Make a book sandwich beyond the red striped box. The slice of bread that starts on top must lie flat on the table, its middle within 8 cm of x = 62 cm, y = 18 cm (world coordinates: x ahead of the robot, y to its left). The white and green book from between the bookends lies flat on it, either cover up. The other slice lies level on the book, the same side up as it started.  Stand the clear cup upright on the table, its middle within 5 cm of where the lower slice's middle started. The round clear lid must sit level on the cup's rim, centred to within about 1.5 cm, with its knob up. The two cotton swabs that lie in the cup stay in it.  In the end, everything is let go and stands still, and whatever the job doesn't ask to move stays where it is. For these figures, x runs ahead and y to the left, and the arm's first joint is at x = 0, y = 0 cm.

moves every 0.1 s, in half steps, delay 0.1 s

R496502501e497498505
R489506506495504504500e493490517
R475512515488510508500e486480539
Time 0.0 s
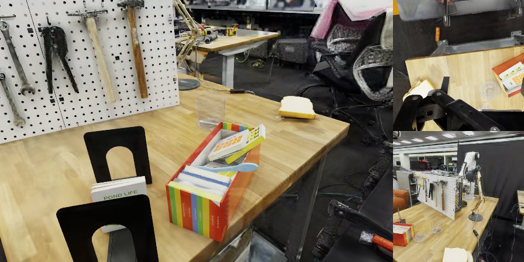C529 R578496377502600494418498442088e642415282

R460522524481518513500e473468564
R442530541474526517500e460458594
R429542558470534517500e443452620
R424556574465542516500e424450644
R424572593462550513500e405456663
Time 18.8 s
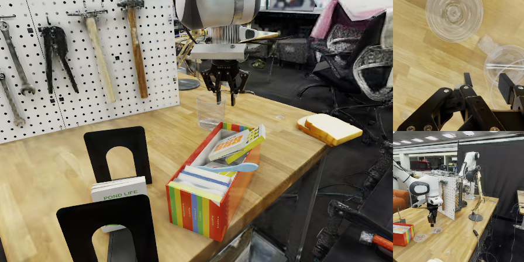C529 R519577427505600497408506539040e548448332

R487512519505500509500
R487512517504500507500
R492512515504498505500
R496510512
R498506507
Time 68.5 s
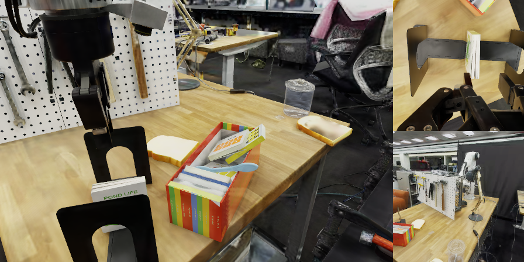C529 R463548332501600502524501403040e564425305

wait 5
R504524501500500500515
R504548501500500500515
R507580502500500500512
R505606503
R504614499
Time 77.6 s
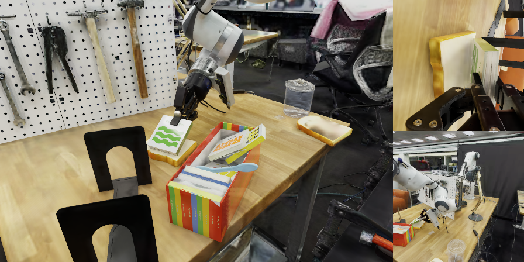C529 R481581401460548422478412458018e561481371

R501498497
hold
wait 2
R502498499502500499523
R502498499502500499523
R502498499502500499523
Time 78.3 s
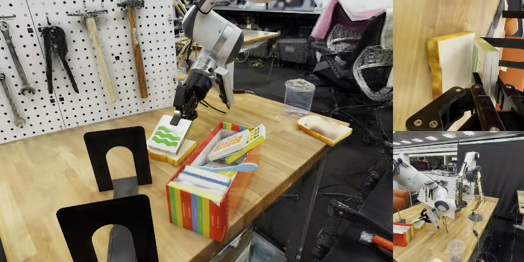C529 R481581401460548422478412458022e561481371

R502498499502500499515
R502498499502500499506
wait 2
R506512504505500496500
R510526509509500495500
R517528526507502496500
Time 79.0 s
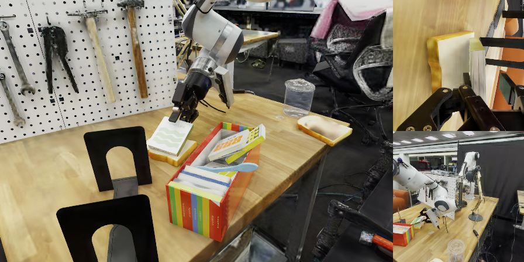C529 R481581401460548422478412457041e561481371

R524528540507502496500
R530520553
R531514561
R527480554502502499500
R524446540498502501500
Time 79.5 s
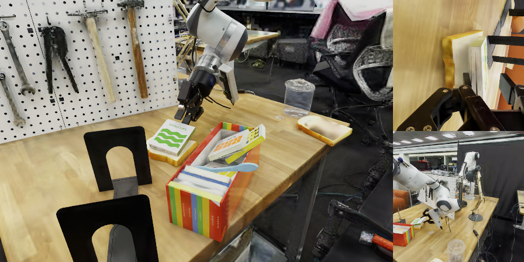C529 R485581408459551424475414455041e562480372

R528402526498506501500
R529364518496508501500
R566360507496512499500
R602368497494514500500
R645410487494516500500
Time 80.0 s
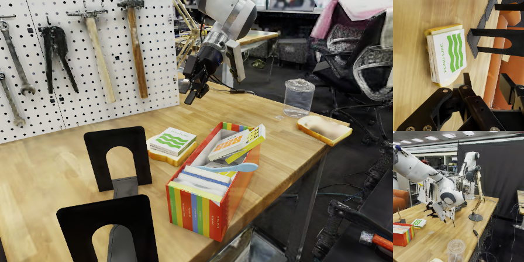C529 R490563415454550426474413457041e566469372

R673448474494516502500
R685480465495514504500
R687496460496514506500
R683502462496514506500
R680502465497512505500
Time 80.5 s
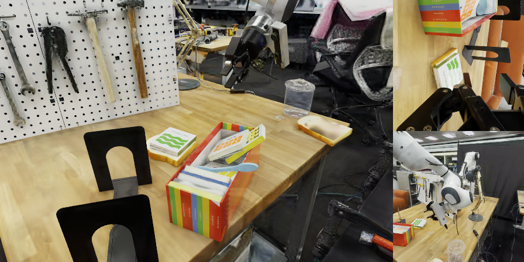C529 R520555415446548431469412463041e574450370

R678498470498512507500
R673496476500512506500
R672496478500512506500
R671496481500512506500
R671496482500510506500
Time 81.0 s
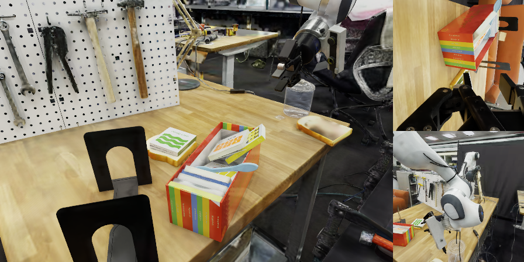C529 R553557412438546436467411469041e584443371

R670498485500510506500
R671502489499510504500
R670504491499510504500
R668526496501512504500
R665548501501512502500
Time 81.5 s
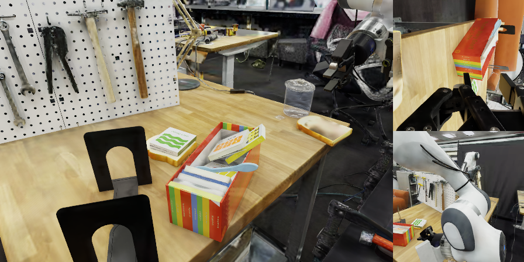C529 R585556409430543443465410474041e595442376

R647582505506520492500
R632608509510528480500
R603618516514530474500
R573616522516530473500
R547594520514522478500
